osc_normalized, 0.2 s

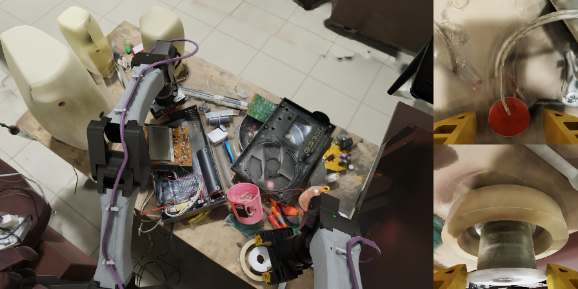R 237 -78 46, -29 36 -89, -78 -62 1, 56. L 490 358 14, 10 11 -99, 88 -46 4, 48. Camera 150 0 757, 37 20 -90, 48 -88 0

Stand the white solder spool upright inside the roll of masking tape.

[0.000, 0.000, 0.000, 0.000, 0.000, 0.000, 0.18, -0.007, -0.001, 0.011, -0.003, 0.011, 0.006, -0.04]
